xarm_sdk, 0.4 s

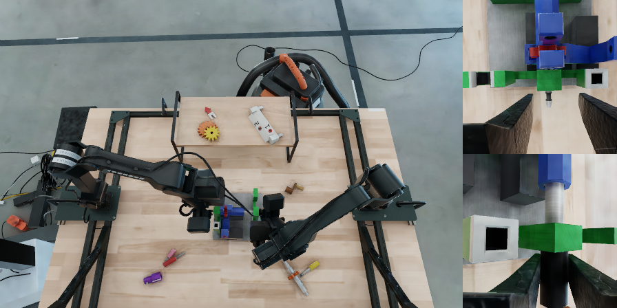R -55 -91 88, 63 34 -70, 75 -3 66, 20. L -49 76 132, -5 -31 -95, -100 4 4, 36. Camera -295 -10 1042, 43 2 -90, 0 -100 -2
right.set_servo_cartesian([-55.2, -91.5, 87.5, 136.7, -15.8, 102.4])
right.set_gripper_position(213)
left.set_servo_cartesian([-48.5, 76.3, 131.7, 177.4, -17.9, -91.8])
left.set_gripper_position(380)

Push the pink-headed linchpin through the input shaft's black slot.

right.set_gripper_position(88)
left.set_servo_cartesian([-48.6, 101.6, 122.3, 177.6, -19.1, -91.4])
left.set_gripper_position(389)
